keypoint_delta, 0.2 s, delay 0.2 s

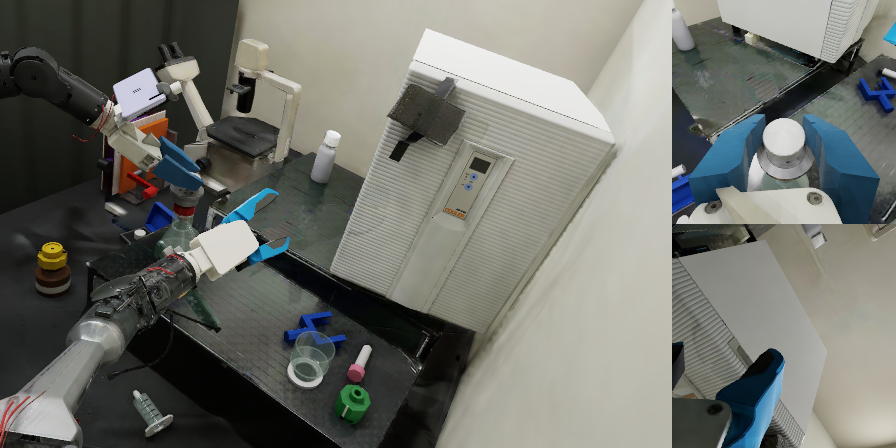R 21 437 680, 55 -4 84, -71 -56 44, 60. L -140 455 793, 80 51 31, 36 0 -93, 34. Camera 786, 15 51 85, 96 -29 0

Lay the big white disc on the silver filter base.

R500500500503503498497498502 L498505498489500531514500467
